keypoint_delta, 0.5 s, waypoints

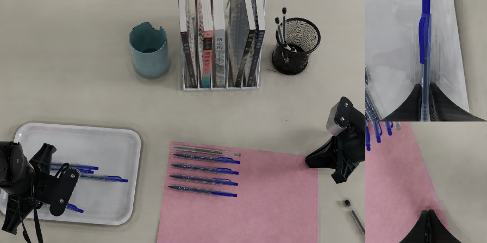R 239 839 283, -69 72 -4, 41 44 80, 0. L -287 832 210, 0 100 0, -32 0 -95, 8. Camera 853, -2 92 40, 100 2 0

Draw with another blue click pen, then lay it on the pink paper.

R500503499504502500504502500 L561473490516499558512490542
